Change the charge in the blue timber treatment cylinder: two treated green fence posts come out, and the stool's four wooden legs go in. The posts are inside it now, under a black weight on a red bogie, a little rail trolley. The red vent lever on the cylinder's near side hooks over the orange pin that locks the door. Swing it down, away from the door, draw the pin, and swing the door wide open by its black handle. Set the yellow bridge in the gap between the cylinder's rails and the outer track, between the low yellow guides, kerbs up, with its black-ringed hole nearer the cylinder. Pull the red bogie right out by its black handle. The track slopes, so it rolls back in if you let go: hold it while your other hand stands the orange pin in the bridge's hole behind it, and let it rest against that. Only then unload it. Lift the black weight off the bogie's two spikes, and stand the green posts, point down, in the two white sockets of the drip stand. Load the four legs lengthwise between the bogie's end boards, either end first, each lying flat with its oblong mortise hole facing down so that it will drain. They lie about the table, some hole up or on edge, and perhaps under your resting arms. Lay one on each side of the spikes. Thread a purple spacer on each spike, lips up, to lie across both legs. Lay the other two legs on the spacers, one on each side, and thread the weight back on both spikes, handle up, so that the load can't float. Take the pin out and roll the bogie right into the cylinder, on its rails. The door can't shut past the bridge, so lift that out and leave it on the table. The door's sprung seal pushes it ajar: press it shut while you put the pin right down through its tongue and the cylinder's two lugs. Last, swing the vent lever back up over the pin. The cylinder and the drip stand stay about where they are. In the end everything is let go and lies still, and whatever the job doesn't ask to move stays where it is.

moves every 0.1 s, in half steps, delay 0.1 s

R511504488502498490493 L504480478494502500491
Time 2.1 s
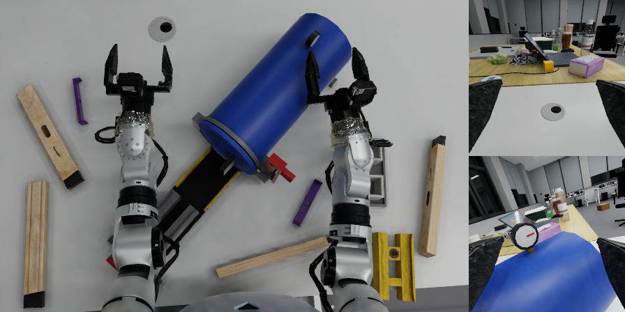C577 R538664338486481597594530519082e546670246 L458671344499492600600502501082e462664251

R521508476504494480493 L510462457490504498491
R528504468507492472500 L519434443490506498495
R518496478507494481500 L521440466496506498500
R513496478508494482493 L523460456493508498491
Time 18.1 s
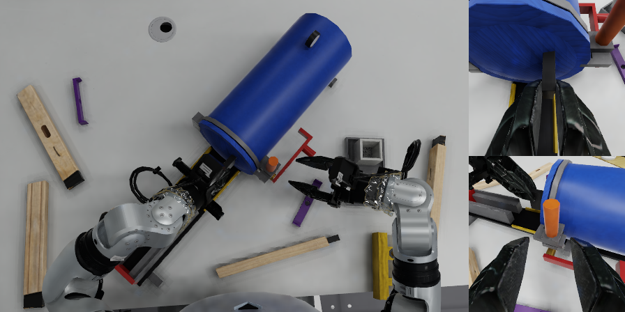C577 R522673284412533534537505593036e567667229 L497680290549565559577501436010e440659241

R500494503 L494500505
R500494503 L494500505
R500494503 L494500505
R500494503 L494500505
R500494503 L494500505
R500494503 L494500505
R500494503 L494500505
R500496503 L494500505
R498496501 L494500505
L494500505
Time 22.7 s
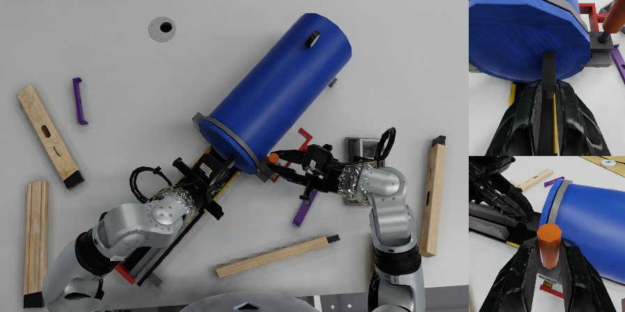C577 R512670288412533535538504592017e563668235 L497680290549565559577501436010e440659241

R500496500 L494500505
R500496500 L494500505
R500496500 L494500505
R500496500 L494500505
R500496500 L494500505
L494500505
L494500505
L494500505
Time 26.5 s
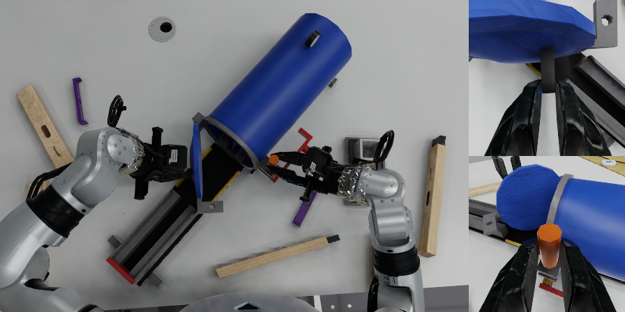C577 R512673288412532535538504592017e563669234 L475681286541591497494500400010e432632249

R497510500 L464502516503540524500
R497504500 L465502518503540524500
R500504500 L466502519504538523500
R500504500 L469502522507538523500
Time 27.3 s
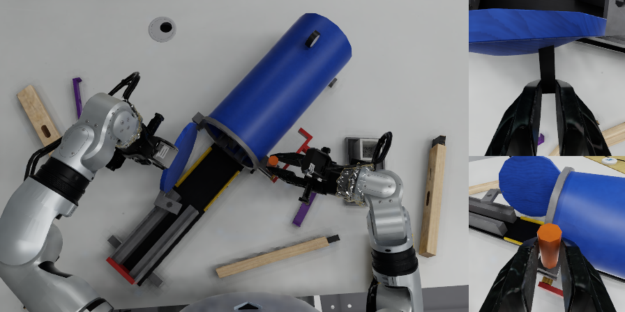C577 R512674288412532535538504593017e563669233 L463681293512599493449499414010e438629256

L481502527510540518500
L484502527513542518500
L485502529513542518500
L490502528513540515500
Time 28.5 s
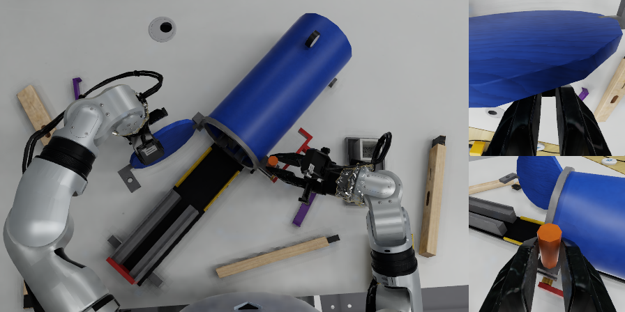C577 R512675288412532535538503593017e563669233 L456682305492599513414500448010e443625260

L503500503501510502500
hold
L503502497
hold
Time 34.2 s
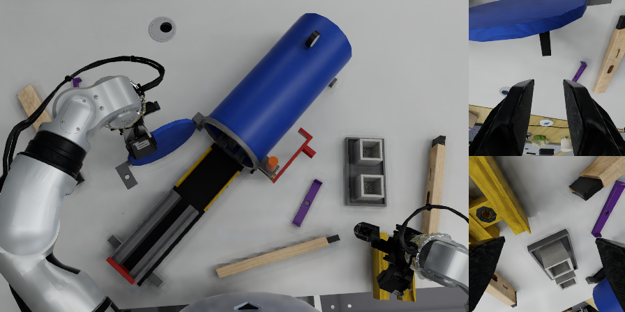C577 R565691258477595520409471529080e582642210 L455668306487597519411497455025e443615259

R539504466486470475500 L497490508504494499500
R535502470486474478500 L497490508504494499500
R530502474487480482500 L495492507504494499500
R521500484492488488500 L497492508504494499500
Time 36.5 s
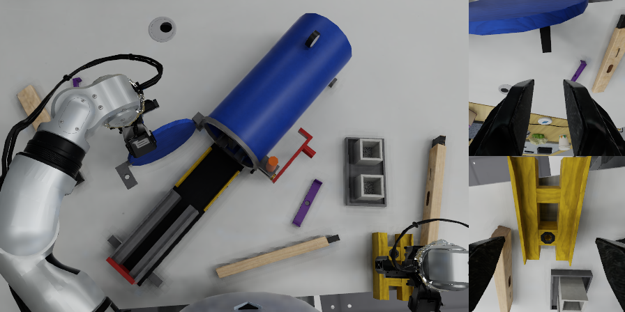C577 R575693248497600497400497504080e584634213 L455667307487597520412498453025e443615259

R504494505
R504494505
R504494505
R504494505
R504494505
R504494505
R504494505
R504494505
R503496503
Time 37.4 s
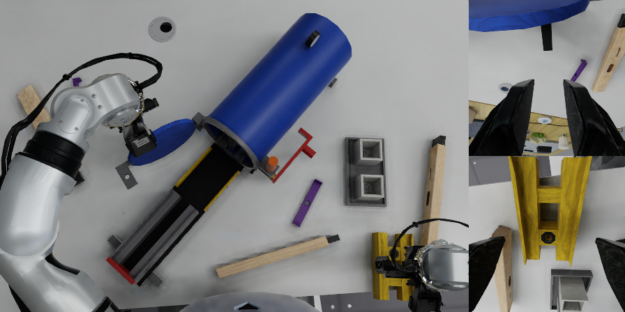C577 R576692248497600498400497503080e584634213 L455667307487597521412499452025e443614258

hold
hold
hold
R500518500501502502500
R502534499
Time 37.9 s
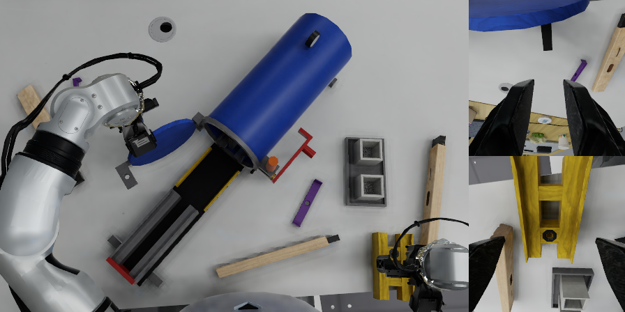C577 R575692248496600499400496504080e584636213 L455667307487597521412499452025e443614258

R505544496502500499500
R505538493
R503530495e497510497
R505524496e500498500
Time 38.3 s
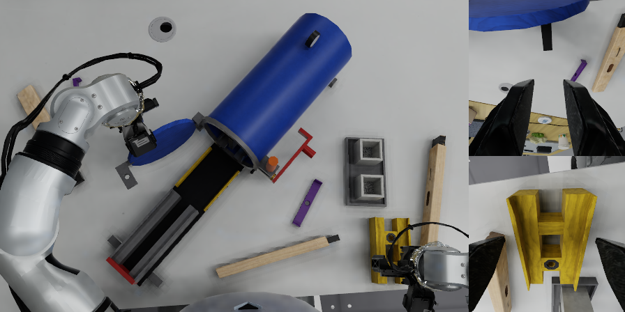C577 R575699248495600499400495504080e583641212 L455667307487597521412499452025e443614258

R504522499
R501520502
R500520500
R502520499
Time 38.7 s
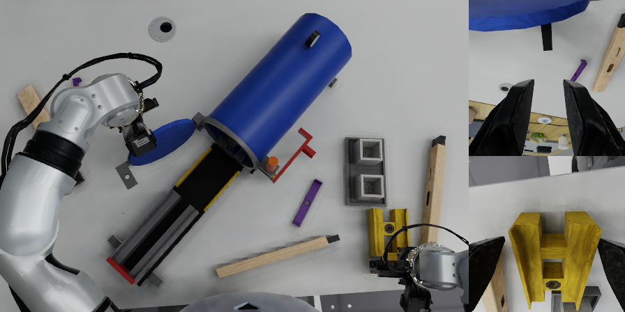C577 R575702248496600499400496504080e583641213 L455667307487597521412499452025e443614258

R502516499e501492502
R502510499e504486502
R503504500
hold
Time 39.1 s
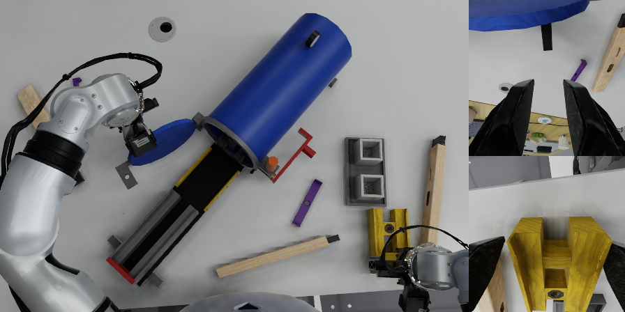C577 R576704248496600499400496505080e583641213 L455667307487597521412499452025e443614258

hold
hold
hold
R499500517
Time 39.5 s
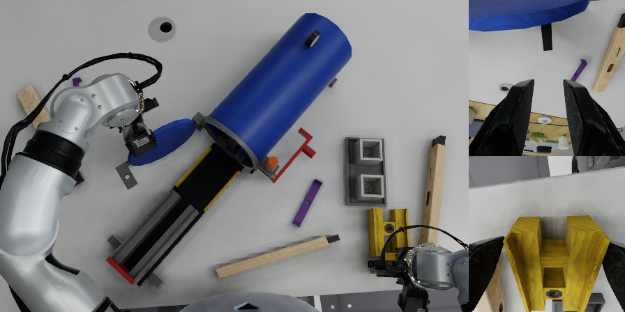C577 R575704248496600499400496504080e583641214 L455667307487597521412499452025e443614258

R497500532
R498502537500498500500
R495504515
R498504510
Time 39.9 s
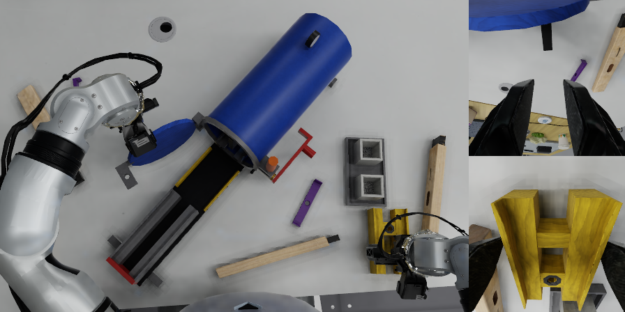C577 R575704254496600501400496502080e584641219 L455667307487597521412499452025e443614258

R499500514
R497500518e503490521
R499500514e502488520
R496500514
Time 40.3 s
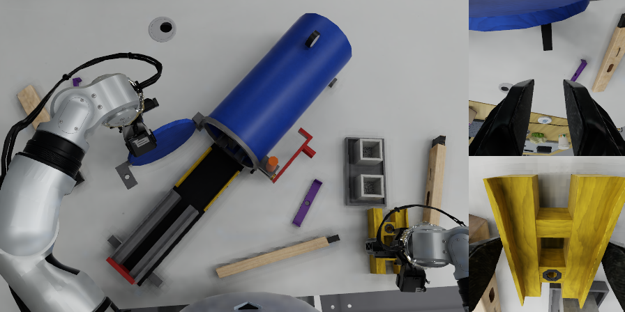C577 R575704257498600500400498502080e584641222 L455667307487597521412499452025e443614258

R495500515
R498500515500500500500
R499500508
hold
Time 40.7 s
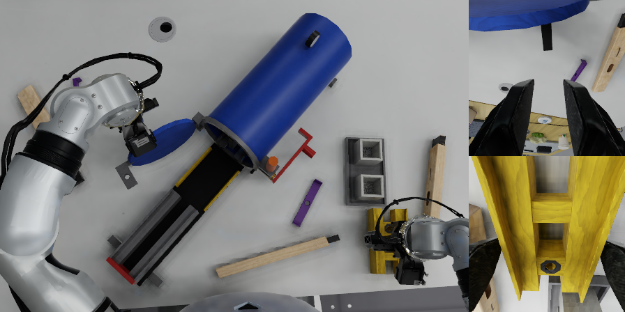C577 R575704259497600500400497502080e584641224 L455667307487597521412499452025e443614258

hold
R497500503
R497500503
hold
R497500503
R497500503
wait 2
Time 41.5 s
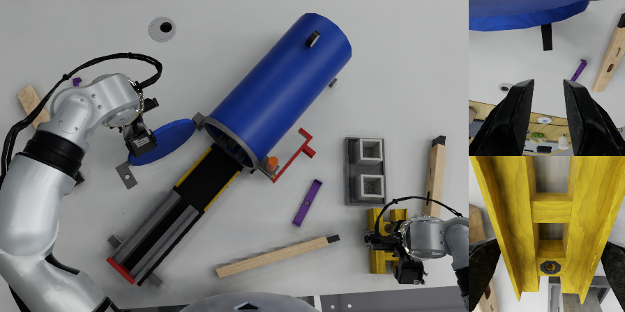C577 R575704259497600500400497502080e584641225 L455667307487597521412499452025e443614258

hold
R500498503498500501470
R500498503500500500470
R500500500500500500483
R500500497500500500487
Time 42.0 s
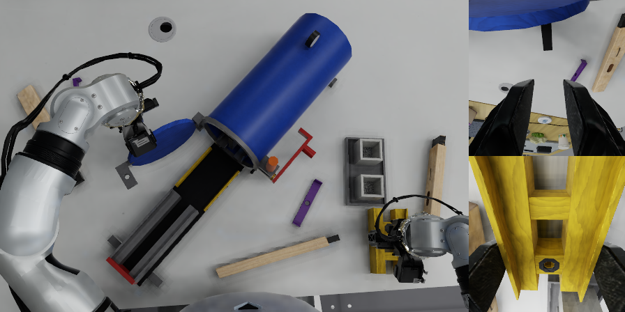C577 R575704260497600500400497502064e584641225 L455667307487597521412499452025e443614258

R502500499500500500487
R502500499500498500487
hold
hold
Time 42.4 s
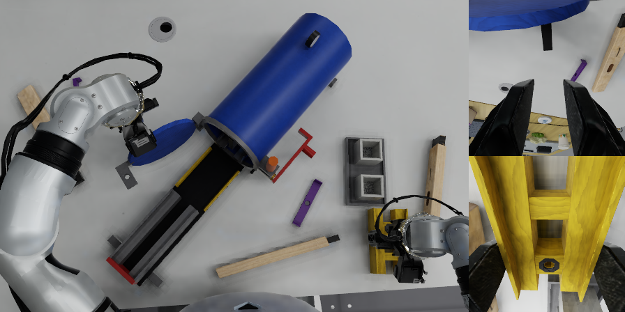C577 R575704260497600500400497502064e584641225 L455667307487597521412499452025e443614258

hold
hold
R502468499
R500434500
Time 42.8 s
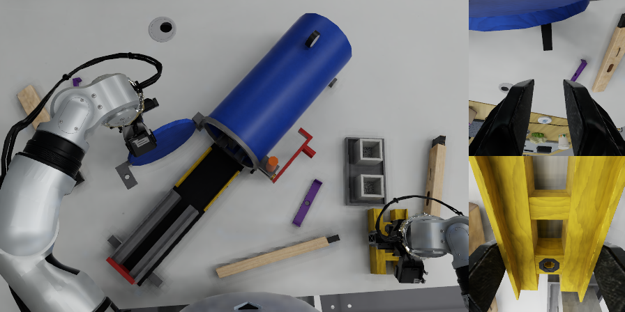C577 R575703259497600499400497502064e584638226 L455667307487597521412499452025e443614258

R470416508492504507490
R438418515488508516490
R420440506479512521490
R421458492470512521490
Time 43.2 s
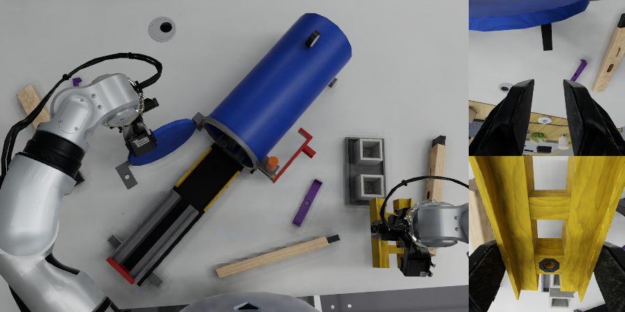C577 R568688263493600496400493502064e584630230 L455667307487597521412499452025e443614258

R423466491468512521490
R450480486474510515490
R451480490475512514490
R443472499477512513490
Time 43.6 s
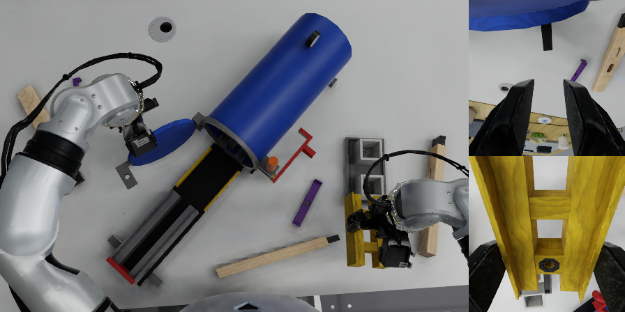C577 R558683262484597483401485508064e583629238 L455667307487597521412499452025e443614258

R424460508476512518490e484496546
R452474500481510512490e490486531
R451484495480512507490
R436490497478516506490
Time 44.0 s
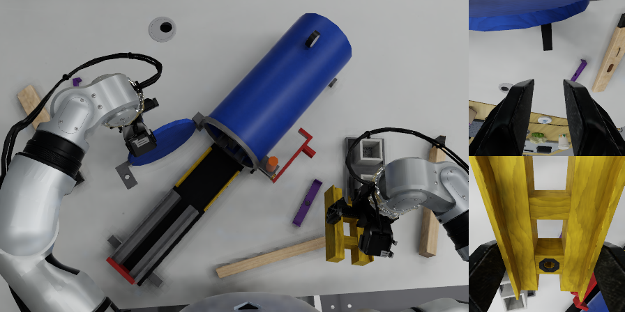C577 R547679264476593474403479516064e580630244 L455667307487597521412499452025e443614258

R419482505481516509490
R446486502486512505490
R446488502487512503490e482486531
R435488504487514503490e473484539
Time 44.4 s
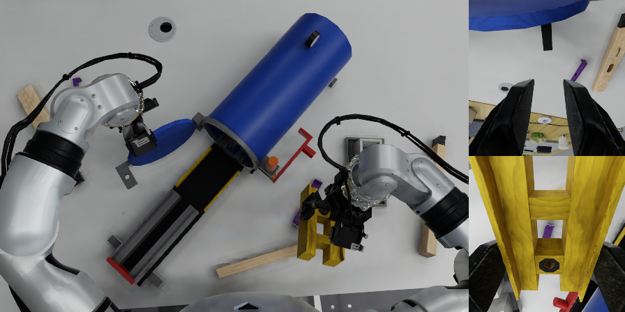C577 R536676264471590468406478524064e577631250 L455667307487597521412499452025e443614258

R418490503483516505490
R442496498484514503490
R443494508490514498490
R434494513495516497490
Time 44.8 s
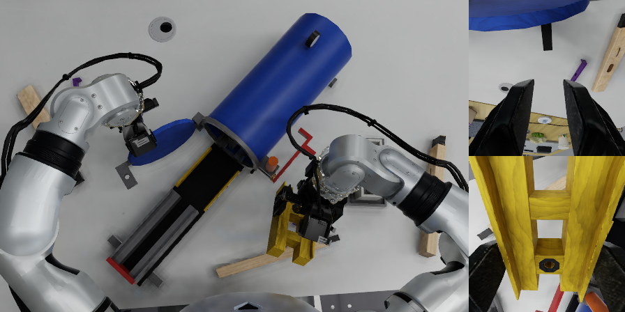C577 R524676264467587464408479533064e571630257 L455667307487597521412499452025e443614258

R418492516495516497490e447480549
R447494515496514495490e464472532
R448500517499516490490
R438504520501518486490
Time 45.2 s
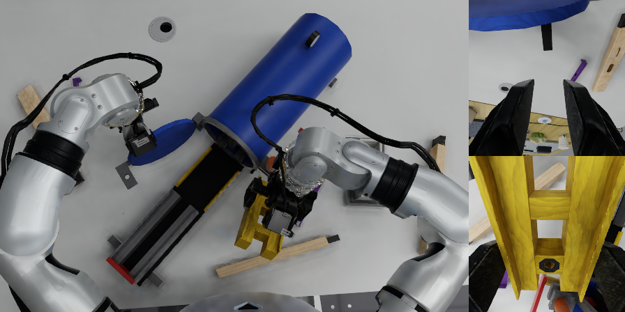C577 R513676266467587464410483540064e563628264 L455667307487597521412499452025e443614258

R422500529505520485490
R449498527505518490490
R453502534508518488490
R445504540512520484490e428476521
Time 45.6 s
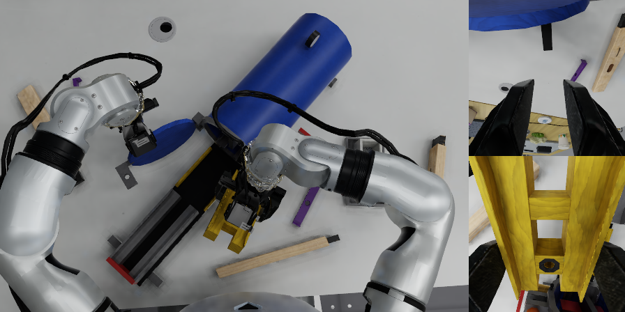C577 R502677269471590468413489548064e552627269 L455667307487597521412499452025e443614258

R439504543514518482490e418472519
R451512554518524478490
R454518557519524476490
R469510549517520483490
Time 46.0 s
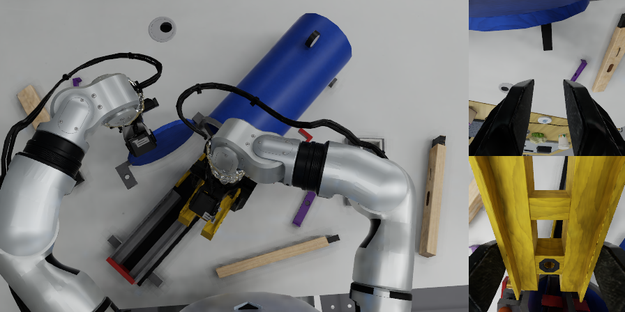C577 R490680275480595477416495555064e539625271 L455667307487597521412499452025e443614258

R484512551521518481490
R490514549523516480490
R487516543523514480490
R496506538518512487490
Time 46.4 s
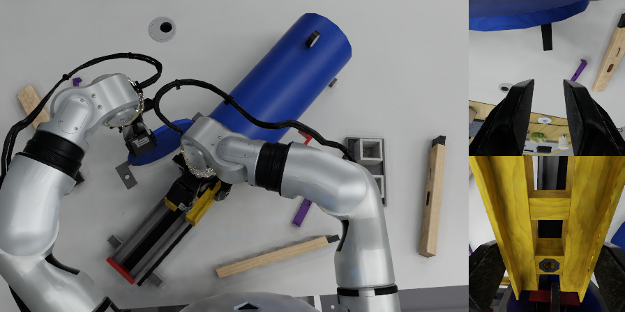C577 R487684281489599488421499561064e530626271 L455667307487597521412499452025e443614258

R505506530515508492490
R507506523512504495490
R506508522512504495490e490490498
R506508519509504495490e489490496
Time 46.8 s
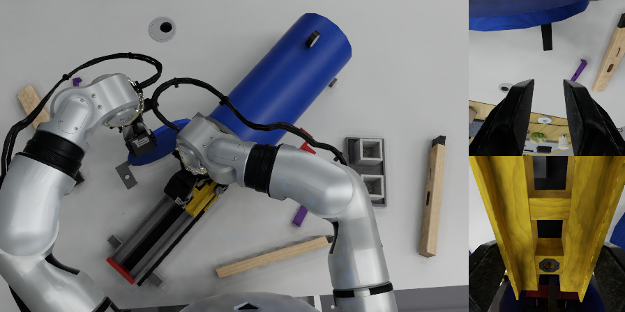C577 R488686284493600494423498564064e528627271 L455667307487597521412499452025e443614258

R506506516509504495490
R505506514507502496490
R503506516509502495490
R502502514507502496490
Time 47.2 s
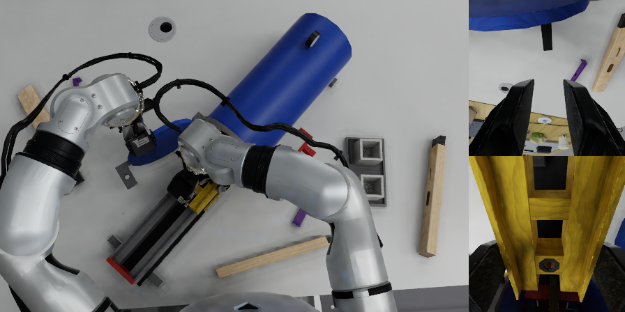C577 R489689285495600495424499565064e527626270 L455667307487597521412499452025e443614258

R501496513506502498490
R501494513
R501492513
R501492510
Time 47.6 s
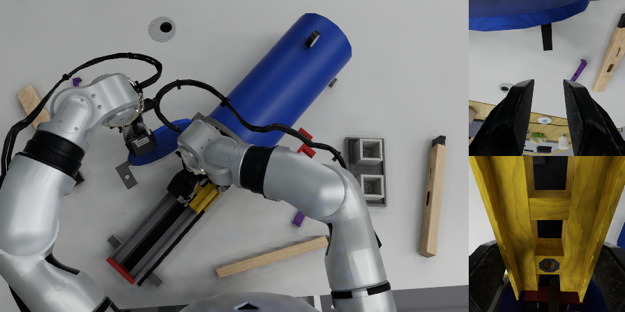C577 R489689285495600496425499566064e526627270 L455667307487597521412499452025e443614258

R499492508
R499492508
R501492510
R501492510
R501492510
R501492510
R501492510
R501492510
R499492508
R498492510
R498492510
R498492510
R499492508
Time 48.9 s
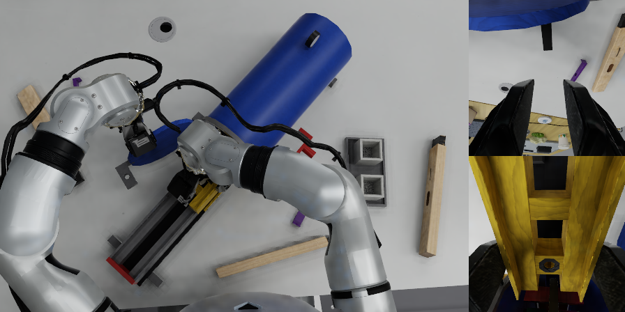C577 R489689285495600496425499566064e526627270 L455667307487597521412499452025e443614258

R499492508
R501496507
R500496506
R500496506
R500496506
R500496506
R500496506
R500496506
R501490513510500496490
R502486520517500493490
